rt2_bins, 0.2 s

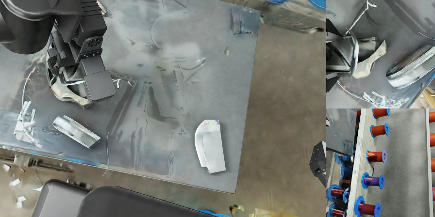R 360 -327 238, 93 26 -26, 27 -96 -1, 107. L 367 208 79, -13 14 -98, -62 76 19, 46. Camera 146 57 853, 25 -8 -97, 29 -94 15

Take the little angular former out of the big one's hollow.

0 128 128 128 128 128 128 0 137 89 127 119 119 120 188
